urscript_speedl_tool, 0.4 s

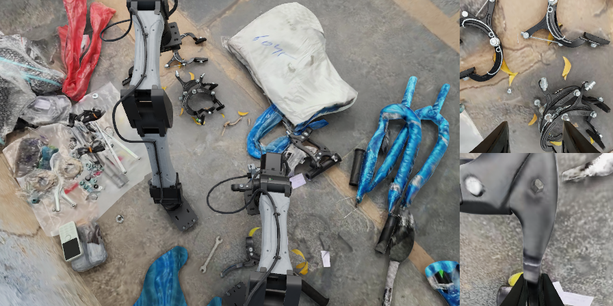R 88 984 114, -7 100 -5, 98 7 17, 11. L -193 866 566, -5 99 15, 96 0 27, 39. Camera 1068, 0 96 27, 100 0 0

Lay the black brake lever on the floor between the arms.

speedl(in_tool([-0.081, -0.112, 0.019, 0.10, 0.01, -0.14]), a=5) # right
rq_move(255) # right
speedl(in_tool([0.000, 0.000, 0.000, 0.00, 0.00, 0.00]), a=5) # left
rq_move(150) # left
